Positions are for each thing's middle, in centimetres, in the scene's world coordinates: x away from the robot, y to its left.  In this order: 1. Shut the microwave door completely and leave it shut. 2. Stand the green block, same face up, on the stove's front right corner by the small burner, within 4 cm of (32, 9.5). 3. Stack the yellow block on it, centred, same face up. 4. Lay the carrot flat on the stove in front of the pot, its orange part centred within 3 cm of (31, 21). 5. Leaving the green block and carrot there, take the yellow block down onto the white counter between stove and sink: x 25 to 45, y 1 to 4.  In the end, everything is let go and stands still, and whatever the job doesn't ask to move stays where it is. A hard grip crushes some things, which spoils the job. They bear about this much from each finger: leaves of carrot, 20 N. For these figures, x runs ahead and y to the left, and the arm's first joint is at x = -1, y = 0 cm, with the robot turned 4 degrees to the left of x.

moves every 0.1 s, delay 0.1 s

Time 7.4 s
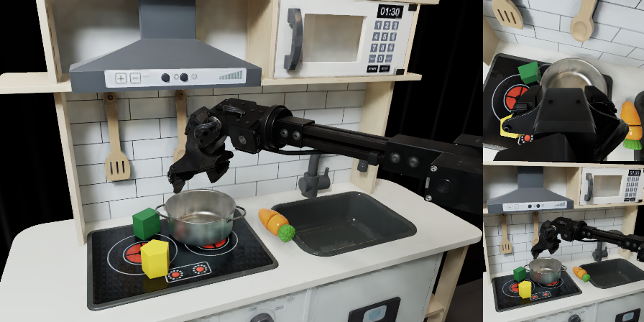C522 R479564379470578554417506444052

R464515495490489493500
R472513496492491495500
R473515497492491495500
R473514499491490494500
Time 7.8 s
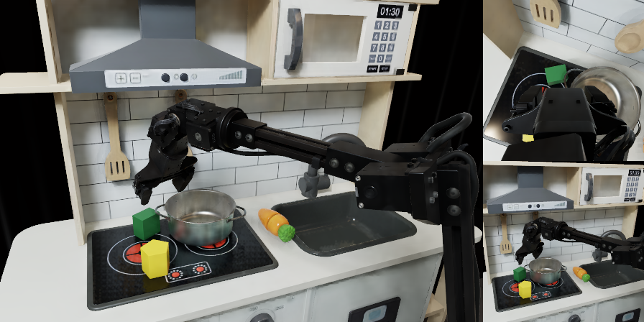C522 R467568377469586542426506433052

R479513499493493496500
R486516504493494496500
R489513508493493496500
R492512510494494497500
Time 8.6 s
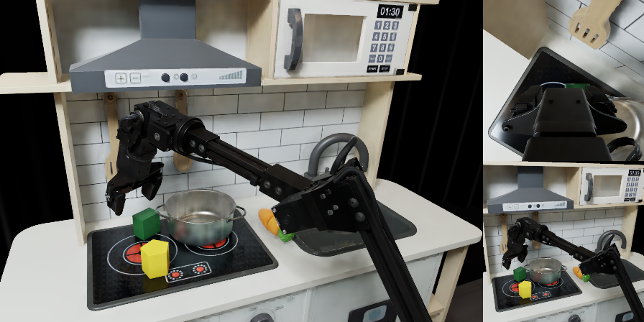C522 R456574379472593524440503420052

R505505508497499499500
R504505508497499499500
R504505509496498499500
R504506510496498499500
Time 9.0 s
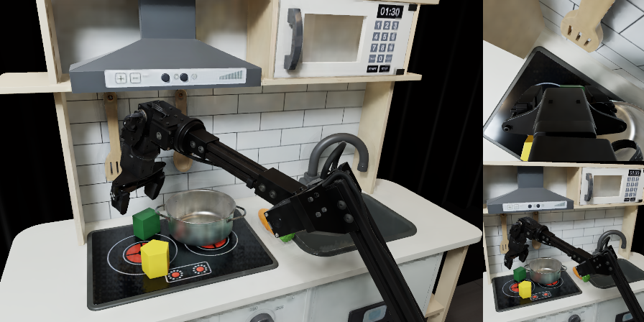C522 R457575381473594521443502418052

R505506508497500499500
R504504505
R503502502
R503502502
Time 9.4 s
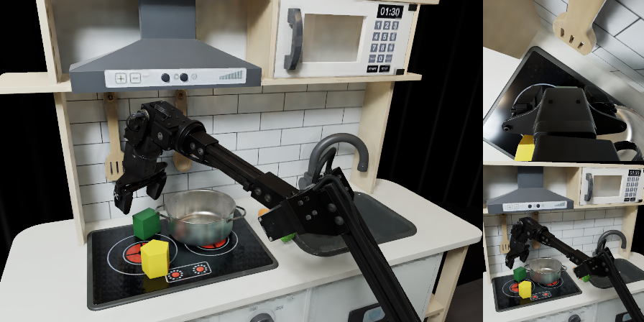C522 R457576383474595519444501417052

R502502502
R502501503
R503500503
R502502501
hold
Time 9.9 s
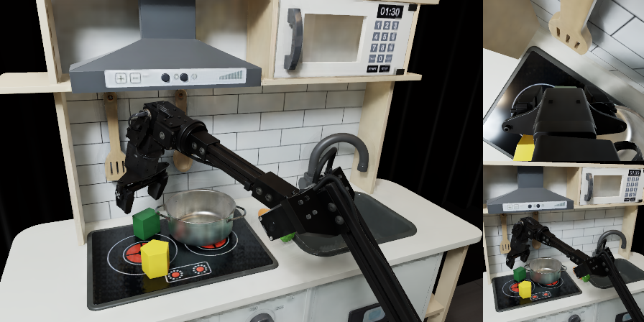C522 R458576384474595519443500418052

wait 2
R502506501500500499500
R503512502
R503514502501500499500
R502513503
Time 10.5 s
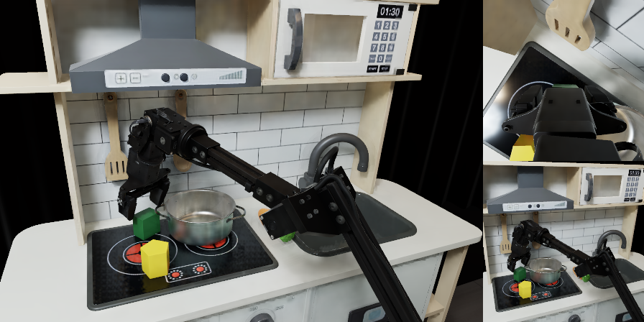C522 R459579383475595518444500417052

R502513503
R502516502501501499500
R503516502501501498460
R503514501499501497460
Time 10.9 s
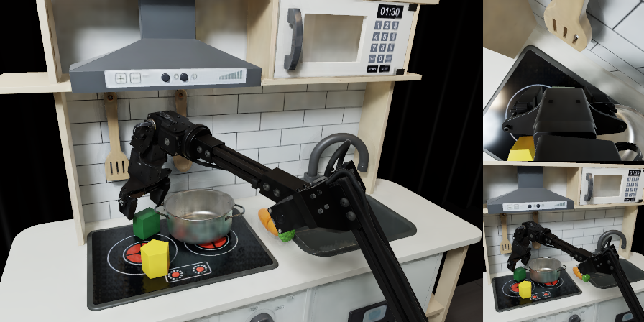C522 R459579385471593521443501418044

R501514498498500497463
R498514495498499497482
R497514493498498497500
R497514493498499497500
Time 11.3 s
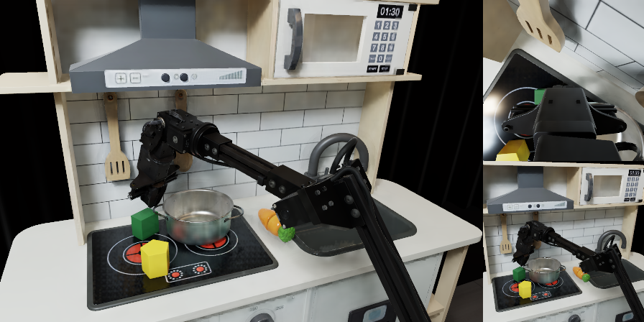C522 R461578388471592524441502420000

R494510493497499496500
R490504494497499496500
R486501493497498497500
R483499493498498498500
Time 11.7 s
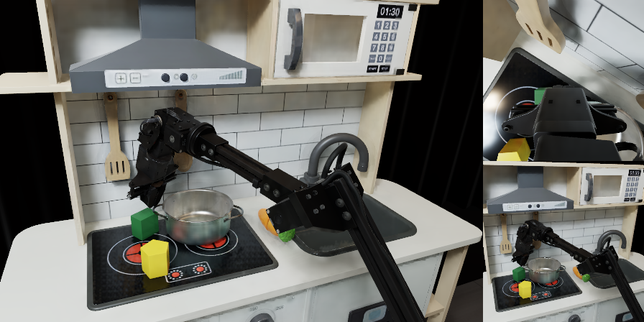C522 R460579388474594522441502419000

R487501494
R494500498
R498498499
R498498500
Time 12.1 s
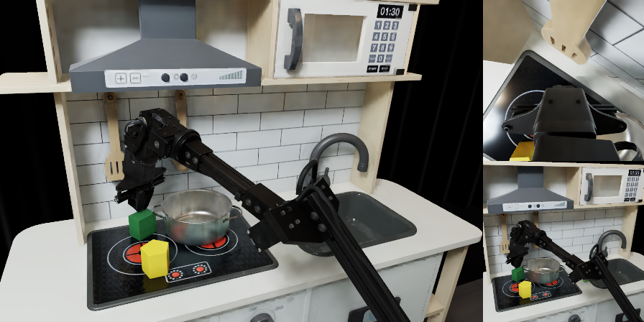C522 R456579386475595519443502418000

R499497500
R498497499
R498498499
hold
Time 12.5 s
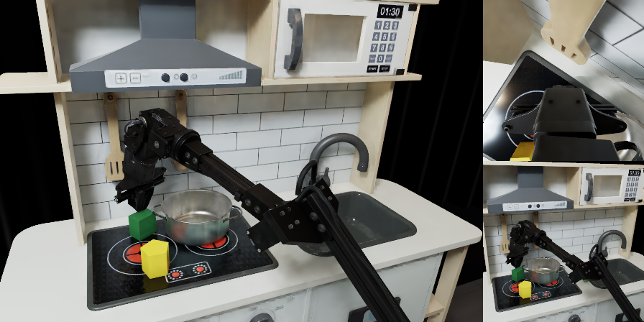C522 R456579386475595519443501418000

R499498499
R499498499
hold
hold
hold
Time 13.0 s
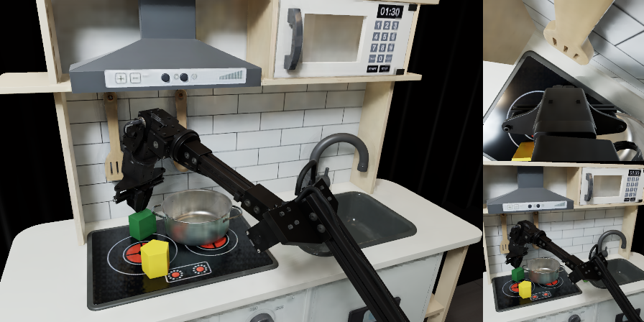C522 R456579385475595519443501418000

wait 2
R501497500504507501500
R501495500507514502500
R503491497508515501540
R502491496509515501540
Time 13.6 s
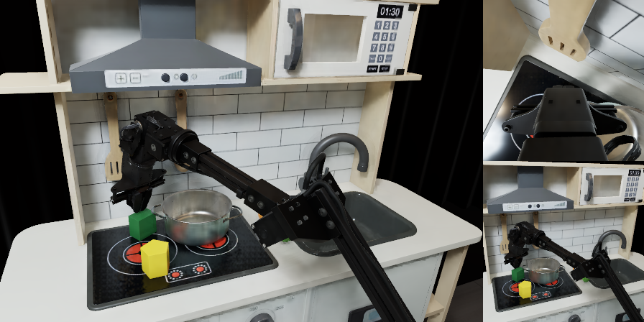C522 R456579385478593528429505429011

R501491495509515502536
R500490494509514503517
R501490495509514502505
R502490496509515502500
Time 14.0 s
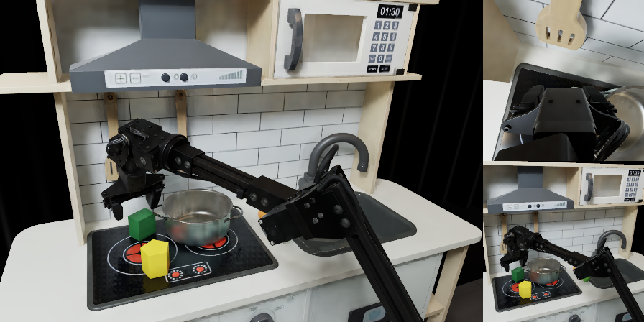C522 R456579383485589543415510448047

R502491496509515502500
R501493496509514502500
R501491496510515503500
R502491496510515503500
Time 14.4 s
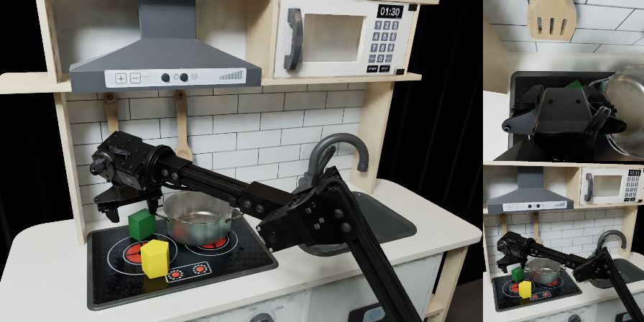C522 R456579382494584554406513469047

R501492495509514502500
R501492495509515502500
R502494496509516502500
R501493496509515503500
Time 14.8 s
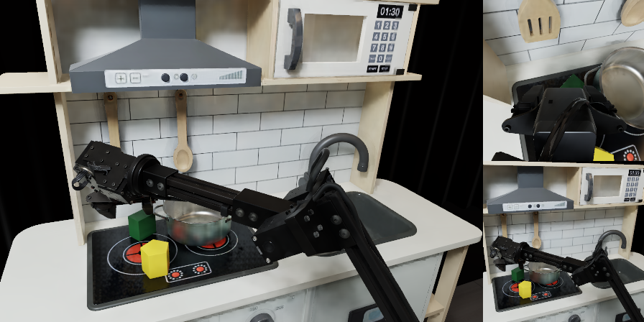C522 R456577379503576565401511492047

R501497496509515502500
R501496496509516502500
R501497497508516502500
R501497497509515502500
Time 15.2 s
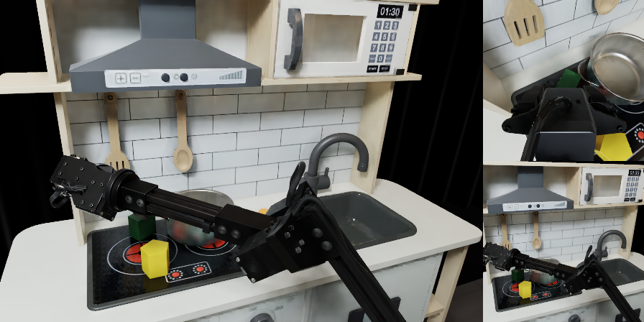C522 R456576377518568571402506520047

R501498497508515502500
R501498496508515502500
R501498499505509501500
hold
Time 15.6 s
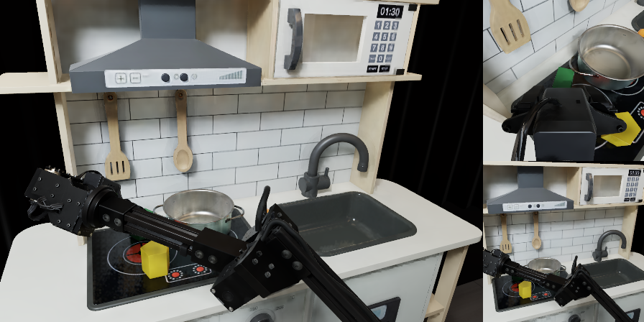C522 R455577375530562573407501538047

R503496503
R503494503
R503494503
R503495502
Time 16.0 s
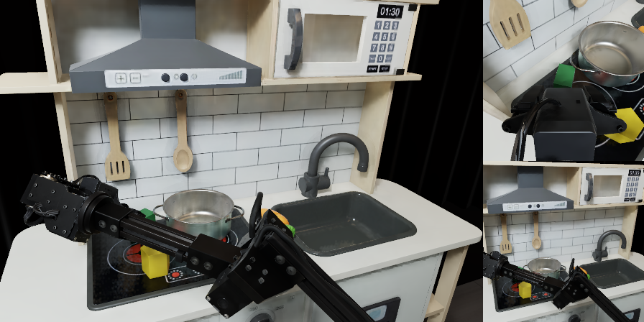C522 R455578375531561573407502538047

R502496502
R502499502
R502500502
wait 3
R501504504
R503509508499501501500
R504512509
R504513510498502501500
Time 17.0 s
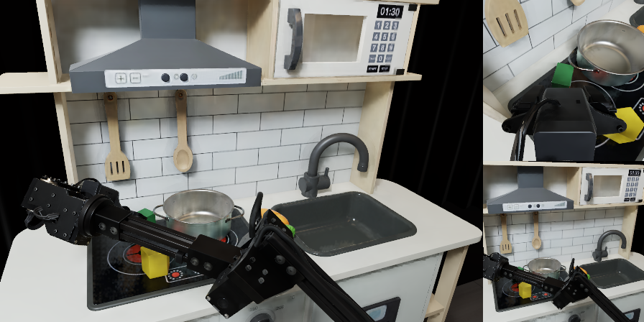C522 R456580375532561572408503539047

R505512512498502501500
R504513511
R503509508498501502500
R501508505
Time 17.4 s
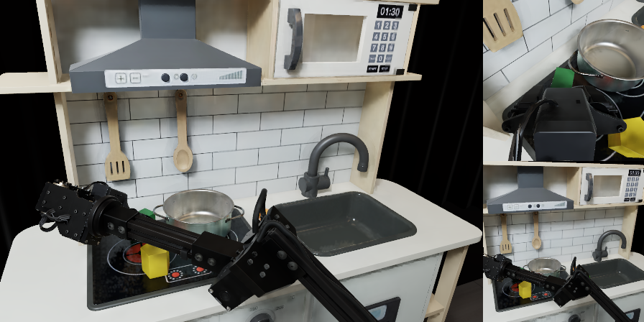C522 R458582379534561572409503540047

R501510504
R501510504
R501508505
R501508505
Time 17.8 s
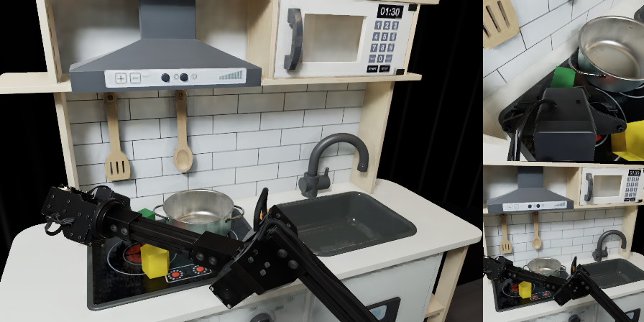C522 R458584380533561572409502540047

R501510505
R501509503
R500505502
R500505502
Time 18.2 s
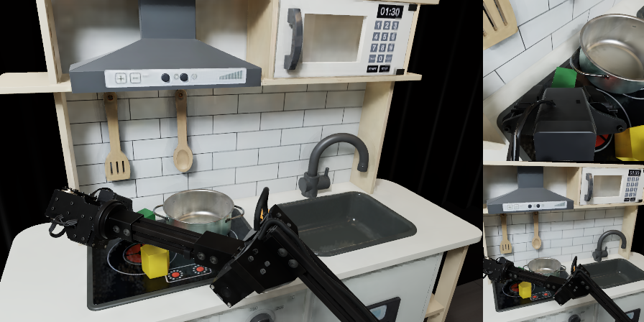C522 R458586381533561572409502540047

R500504501
R500504501
R499502501
R500502502
